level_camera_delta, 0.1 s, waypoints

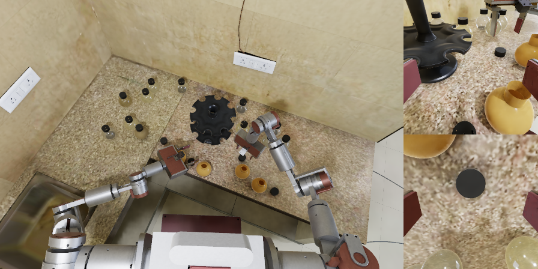R 258 1207 485, 0 100 0, -75 0 66, 83. L -27 1143 448, 82 30 48, 51 -1 -86, 84. Camera 1300, 2 90 44, 100 -2 0

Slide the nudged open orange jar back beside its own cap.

R500500500500500500501 L462482526500500500500
